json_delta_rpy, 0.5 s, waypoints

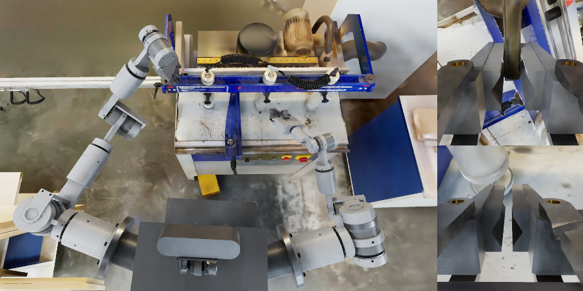R 583 -281 93, 70 29 -65, 24 -96 -16, 5. L 603 165 305, 19 -7 -98, 93 -32 21, 12. Camera 11 -28 1279, 31 0 -95, 5 -100 2

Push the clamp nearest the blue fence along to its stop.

{"right": {"position": {"x": -0.4, "y": -4.8, "z": 1.1}, "rotation": {"roll": 0.4, "pitch": -0.9, "yaw": 0.3}, "grip": 0.00}, "left": {"position": {"x": 0.0, "y": -0.1, "z": -0.1}, "grip": 0.00}}
